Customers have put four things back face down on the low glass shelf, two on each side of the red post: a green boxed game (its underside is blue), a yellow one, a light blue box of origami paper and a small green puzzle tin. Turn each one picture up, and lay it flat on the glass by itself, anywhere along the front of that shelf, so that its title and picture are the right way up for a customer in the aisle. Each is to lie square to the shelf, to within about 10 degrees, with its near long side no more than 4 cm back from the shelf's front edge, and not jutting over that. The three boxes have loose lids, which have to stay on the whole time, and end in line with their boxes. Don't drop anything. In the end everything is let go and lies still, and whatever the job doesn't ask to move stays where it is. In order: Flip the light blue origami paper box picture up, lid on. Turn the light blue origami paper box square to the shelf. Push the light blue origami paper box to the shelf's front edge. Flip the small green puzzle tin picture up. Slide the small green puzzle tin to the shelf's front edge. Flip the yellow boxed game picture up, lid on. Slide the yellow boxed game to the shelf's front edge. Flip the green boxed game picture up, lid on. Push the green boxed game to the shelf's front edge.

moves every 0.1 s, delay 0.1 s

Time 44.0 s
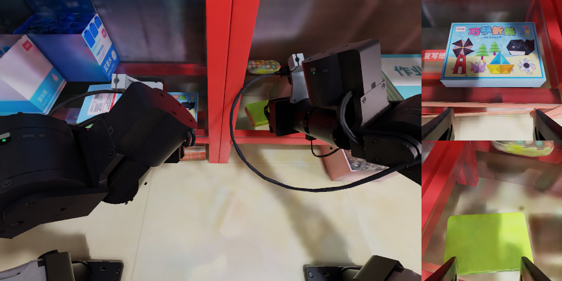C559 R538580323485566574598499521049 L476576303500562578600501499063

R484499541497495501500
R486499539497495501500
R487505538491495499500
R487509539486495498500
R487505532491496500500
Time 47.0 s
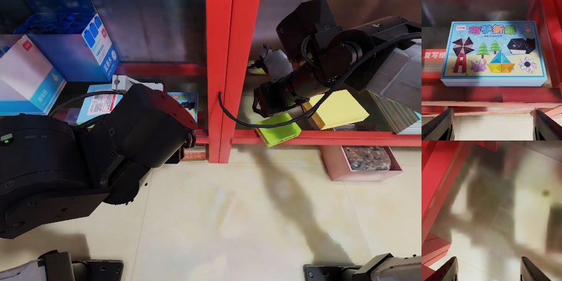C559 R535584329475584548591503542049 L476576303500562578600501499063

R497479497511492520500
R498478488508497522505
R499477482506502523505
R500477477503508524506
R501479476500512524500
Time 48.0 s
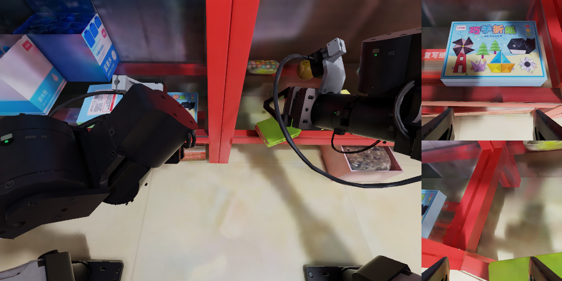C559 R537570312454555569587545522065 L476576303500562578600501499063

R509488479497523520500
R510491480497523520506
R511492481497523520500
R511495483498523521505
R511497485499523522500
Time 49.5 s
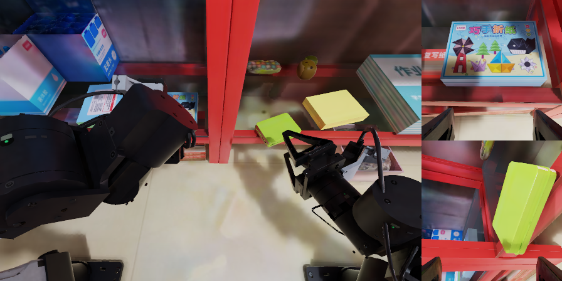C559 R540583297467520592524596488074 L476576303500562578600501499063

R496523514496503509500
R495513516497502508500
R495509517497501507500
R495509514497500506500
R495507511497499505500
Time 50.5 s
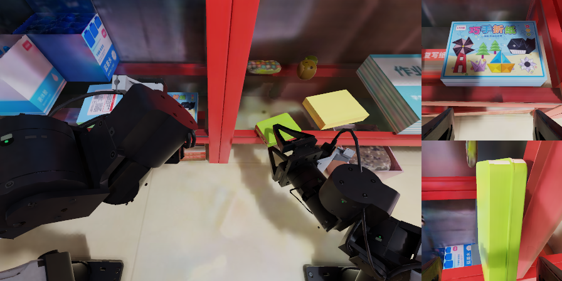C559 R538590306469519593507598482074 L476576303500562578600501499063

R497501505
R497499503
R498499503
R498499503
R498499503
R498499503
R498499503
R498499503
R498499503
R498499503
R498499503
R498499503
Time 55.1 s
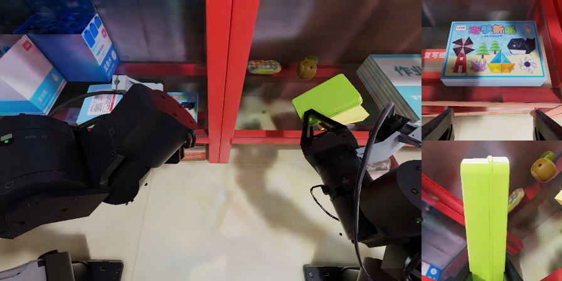C559 R548565302494507600576564500020 L476576303500562578600501499063

R502488498506498426490
R502488498506498426490
R502488498506498426490
R502488498506498426490
R502488498506498426490
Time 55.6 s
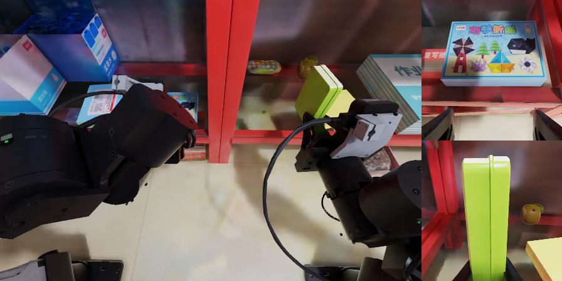C559 R548564302495507600598480507020 L476576303500562578600501499063

R502488498506498426490
R502488498506498426490
R502488498506498426490
R502488498506498427490
R502488498506498427490
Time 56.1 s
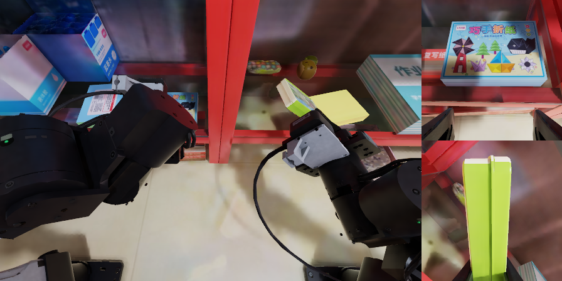C559 R548564302495507600534406508020 L476576303500562578600501499063

R502488498505499448490
R502489498504500468490
R502488498503501485490
R502489498502501494490
R502488498502501498490
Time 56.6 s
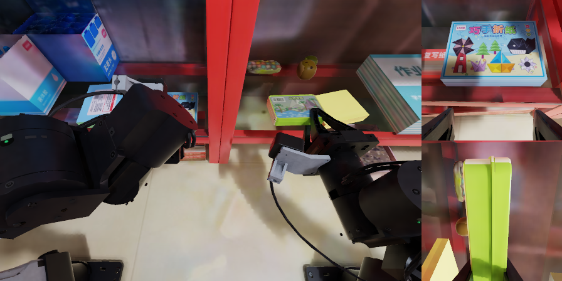C559 R548564302495507600498400506020 L476576303500562578600501499063

R502488498
R502488498
R502488498
R502488498502502501490
R502488498502502502490
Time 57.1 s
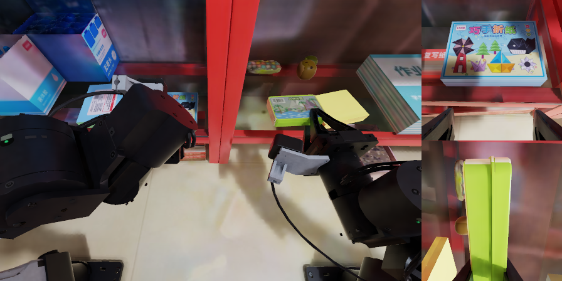C559 R548564302495507600497400507020 L476576303500562578600501499063

R502488498502501502490
R501488498
R501488498
R501488498
R501488498
R501488498
R501488498
R501489499
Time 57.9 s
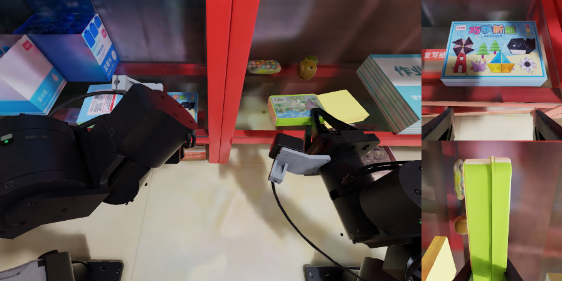C559 R548564302496506600497400506020 L476576303500562578600501499063

R501490499
R501490499
R501490499
R501490499
R501490499
R501492499
R501495499
hold
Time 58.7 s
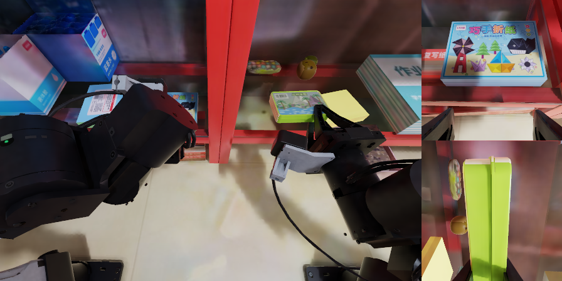C559 R548561302496505600499400505020 L476576303500562578600501499063

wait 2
R503513504501501499490
R506527509
R508545513500500498490
R506548511497499495490
R504550510497497494490
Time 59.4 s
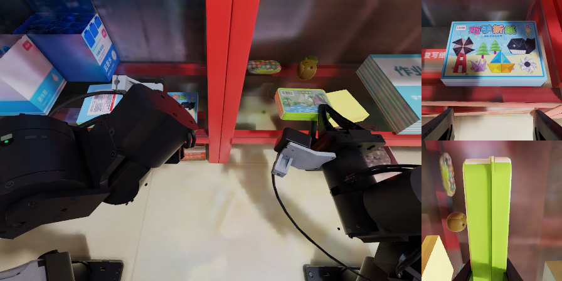C559 R552568305499500600503400500020 L476576303500562578600501499063

R505550510498497496490
R506550509498497495490
R504554506496497495490
R502556503496496495490
R502552501496497495490
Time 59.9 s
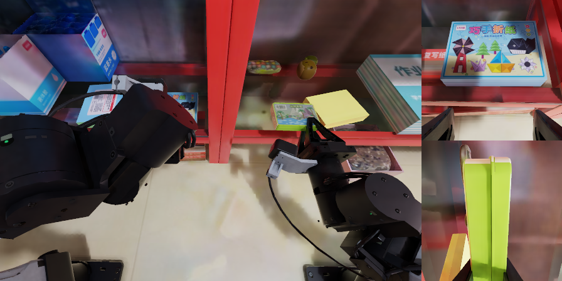C559 R554582308499497600503400497020 L476576303500562578600501499063

R502545499495497495490
R502536498495497495490
R502525498496498496540
R502519498496498497540
R502521497495498496540
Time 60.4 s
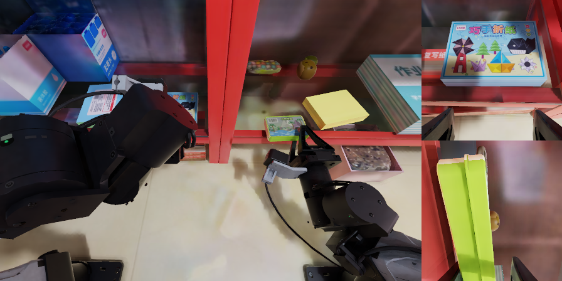C559 R554584308498492600506400492062 L476576303500562578600501499063

R502529498492498494538
R502533498491498493529
R502542498487498491511
R502547498486498490500
R502546498486498490500
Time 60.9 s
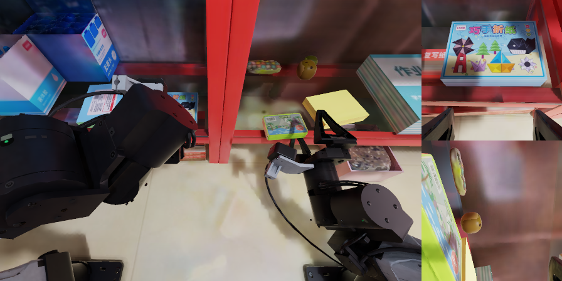C559 R554580309499487599509401487093 L476576303500562578600501499063

R502547498486498490500
R501546483482498490500
R499545469477498490500
R503542457476499492500
R509524457482502498500
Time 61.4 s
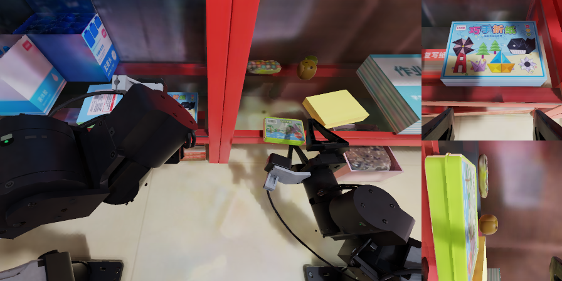C559 R552593299493516598489402515095 L476576303500562578600501499063

R507497475488506507490
R500492493487508510490
R496495502483509510484
R494502503481507508489
R491503503480506509484
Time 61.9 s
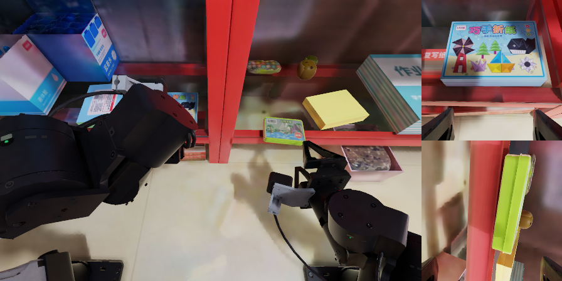C559 R552591294500539592491408538072 L476576303500562578600501499063

R488503502479504509489
R488505502478504509484
R487506502478504509488
R486507501477504508483
R486509500476503507489
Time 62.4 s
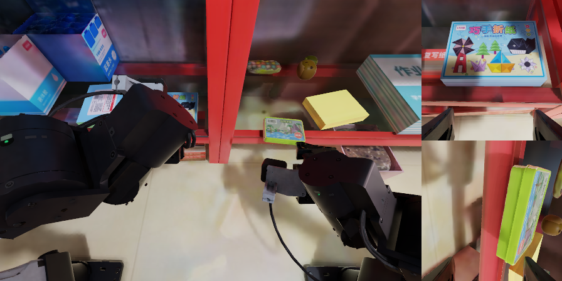C559 R549591295504562578494422562047 L476576303500562578600501499063

R489508500484518524495
R492508500491533540500
R497509498495546550500
R499509498497552554500
R500508499497556556500
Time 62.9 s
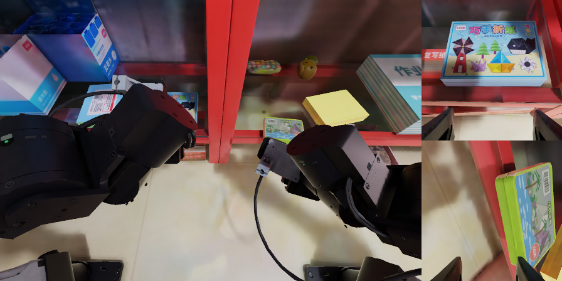C559 R547591295502571570554440559043 L476576303500562578600501499063

R501508499498557557500
R501508500498558557500
R501508500498559557500
R500506508498543542500
R499505516497527526500
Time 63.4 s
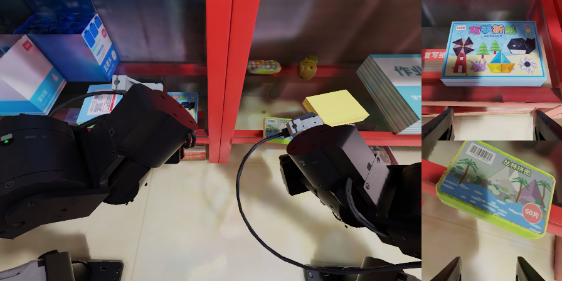C559 R547591295502572570599487511043 L476576303500562578600501499063

R499504522497514513500
R499504523497507507500
R499504522498503503500
R500504521
R500504521
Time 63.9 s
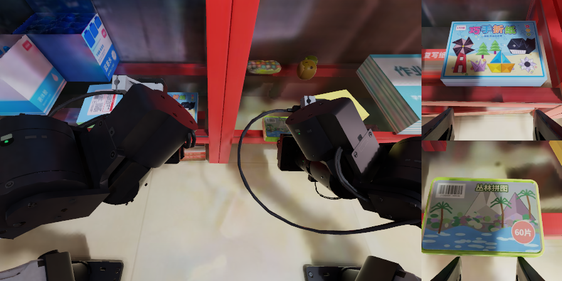C559 R546590304502572569600499497043 L476576303500562578600501499063

R501505521
R501506522497499499500
R501508522497498499500
R499506516497498500500
R498504508497498500500
